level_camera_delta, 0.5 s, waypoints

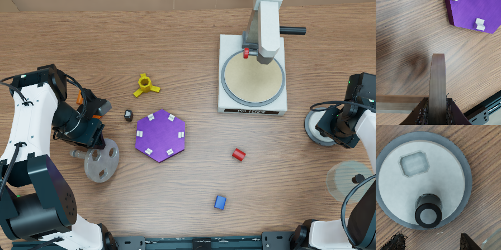R 397 832 275, 14 98 16, 80 -2 -61, 42. L -221 788 224, 35 91 -20, 87 -40 -29, 12. Camera 903, 1 94 33, 100 -1 0

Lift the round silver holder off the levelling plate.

R500486506504500499501 L501506491497502501488
